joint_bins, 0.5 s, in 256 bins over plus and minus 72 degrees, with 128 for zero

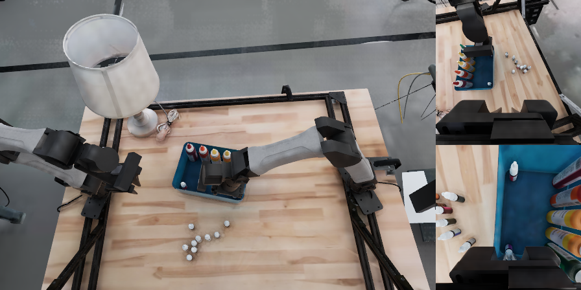R joints -15 120 91 -46 3 11, -25 -39 48, 4 27 -96, 99 -14 0, 13. L joints -1 56 63 -62 1 0, -57 252 222, -16 -55 -82, -96 26 1, 22. Camera -315 -61 1001, 45 8 -89, 0 -100 -9

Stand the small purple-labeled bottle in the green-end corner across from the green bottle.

128 128 128 128 128 128 0 128 128 128 128 128 128 77
